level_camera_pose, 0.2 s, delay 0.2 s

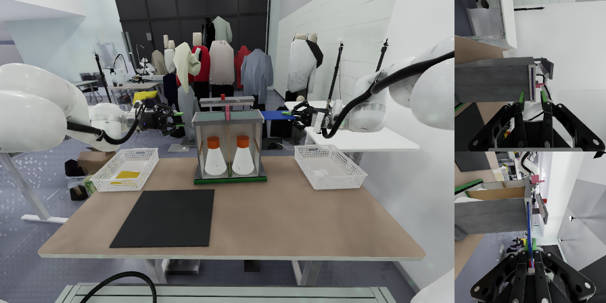R 236 255 790, -95 -1 32, 1 -100 -1, 5. L -205 256 784, 100 0 2, 0 -100 0, 36. Camera 547, -2 47 88, 100 4 0
R559564447405499532501400499005 L449564446600500502500400500036

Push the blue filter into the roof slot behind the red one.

R557564448404499529501400499000 L450564446600500502500400500036
